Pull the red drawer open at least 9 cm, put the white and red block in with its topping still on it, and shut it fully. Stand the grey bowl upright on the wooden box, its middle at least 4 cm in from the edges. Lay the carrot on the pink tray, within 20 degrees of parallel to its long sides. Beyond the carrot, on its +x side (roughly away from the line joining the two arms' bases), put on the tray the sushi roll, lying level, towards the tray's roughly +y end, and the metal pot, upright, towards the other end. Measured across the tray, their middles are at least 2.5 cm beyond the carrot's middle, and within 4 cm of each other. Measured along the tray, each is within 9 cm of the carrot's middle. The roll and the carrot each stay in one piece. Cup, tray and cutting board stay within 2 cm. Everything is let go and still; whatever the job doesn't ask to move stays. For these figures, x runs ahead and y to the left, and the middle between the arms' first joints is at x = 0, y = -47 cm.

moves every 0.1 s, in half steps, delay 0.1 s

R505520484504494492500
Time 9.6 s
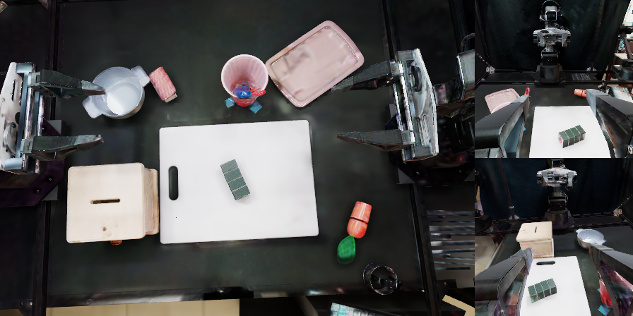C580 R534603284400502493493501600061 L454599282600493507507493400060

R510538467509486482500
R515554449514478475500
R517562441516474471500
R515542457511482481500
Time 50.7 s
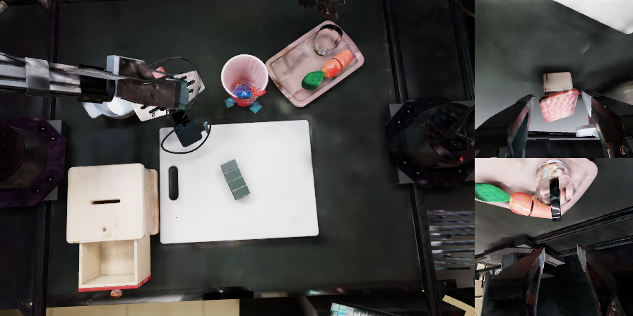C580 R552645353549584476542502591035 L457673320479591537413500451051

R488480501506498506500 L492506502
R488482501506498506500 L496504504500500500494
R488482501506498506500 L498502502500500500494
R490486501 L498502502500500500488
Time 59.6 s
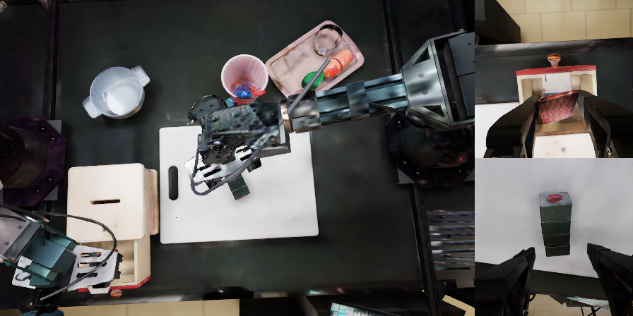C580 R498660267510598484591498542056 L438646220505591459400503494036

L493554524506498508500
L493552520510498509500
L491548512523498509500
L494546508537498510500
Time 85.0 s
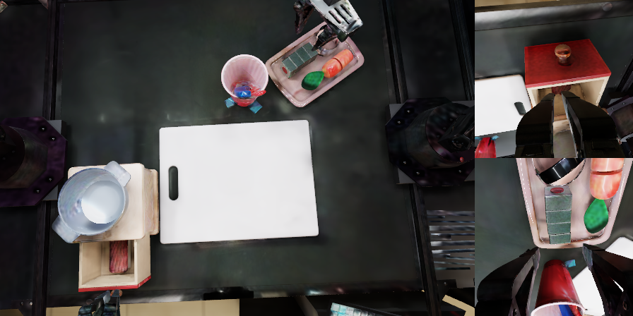C580 R536653341488599488559498419046 L441650209492595531400493495004

L487522451505500490500
L487528447507496488500
L491524453505498490500
L490534467500502492500
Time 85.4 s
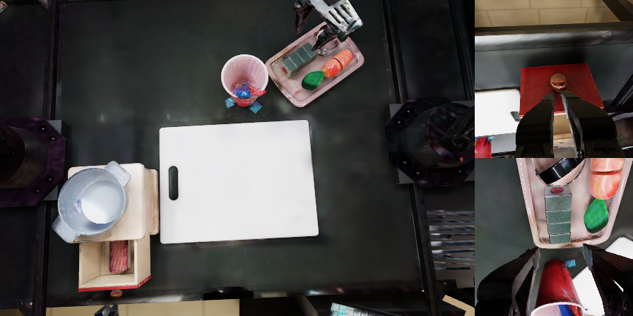C580 R536653341488599488559498419046 L439657202495593536400497492004

L499542482498502494500
L504550502
L501552516
L498530538
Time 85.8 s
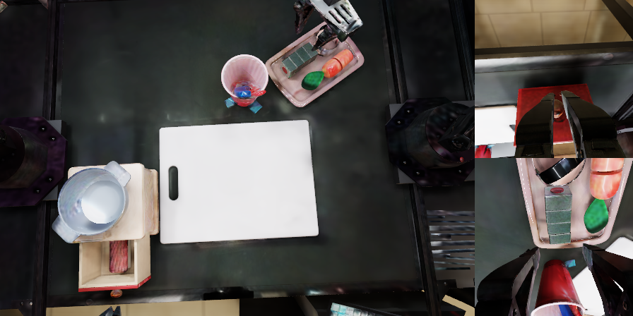C580 R536653341488599488559498419046 L438666201497594535400499494004

L501512558
L504492568
L504478568496500494500
L504478570496500496500
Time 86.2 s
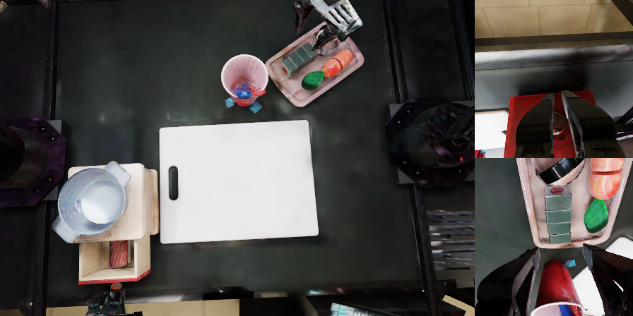C580 R536653341488599488559498419046 L437670212496593537400498493004

L502478568496500496500
L505480544496500496500
L504482540496502496500
L504482536496502496500
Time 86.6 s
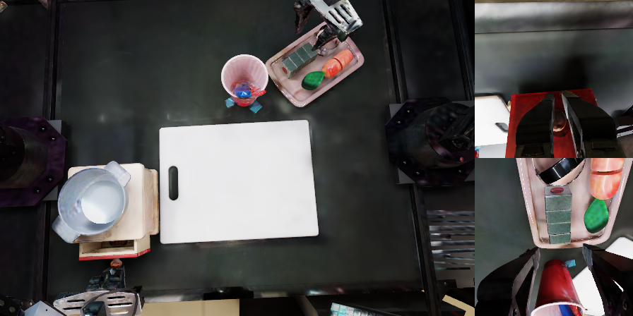C580 R536653341488599488559498419046 L436670221495593536400498493004

L504482538
L504484526
L505484522
L505486520
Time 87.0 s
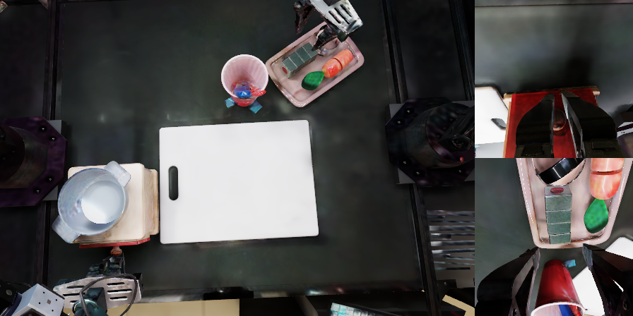C580 R536653341488599488559498419046 L436669226495593535400498492004

L505484520
L505486514
L505486514
L505486516
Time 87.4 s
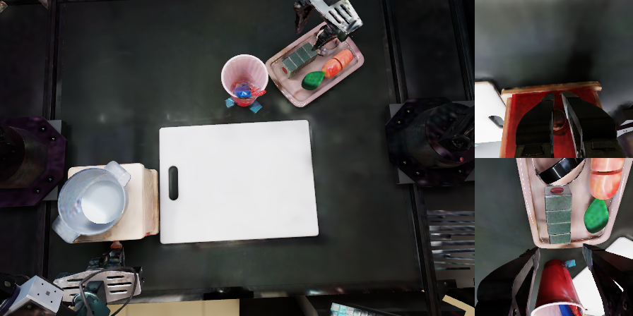C580 R536653341488599488559498419046 L436669229495593535400498492004

L505484518
L505484518
L505486512
L506486506
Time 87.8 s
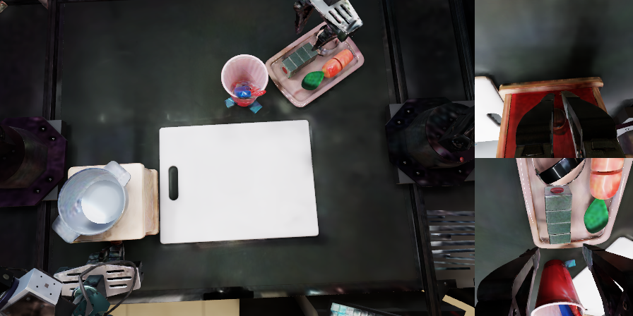C580 R536653341488599488559498419046 L435669231496594535400498492004

L506488504
L506486504
L506488504
L506490502
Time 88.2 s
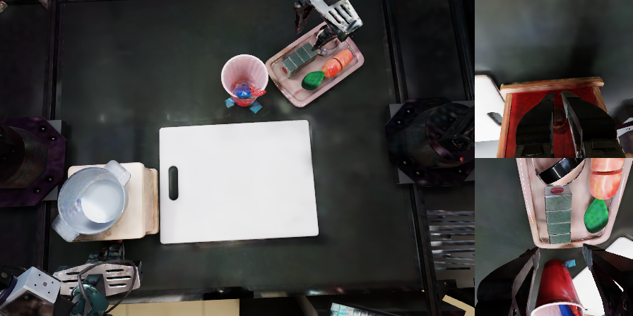C580 R536653341488599488559498419046 L436668231497594534400499493004

L504494502
L500496502
hold
hold
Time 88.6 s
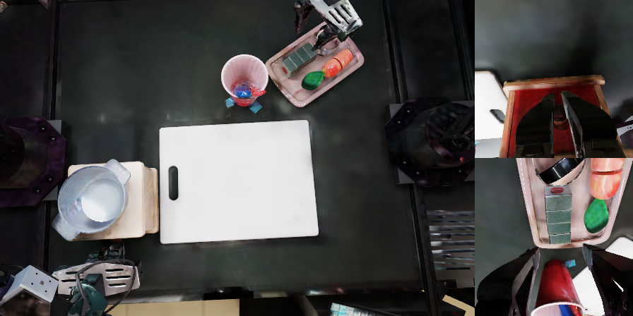C580 R536653341488599488559498419046 L436667231497594534400500493004

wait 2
L503486476
L505472452
L505442446
L499424448
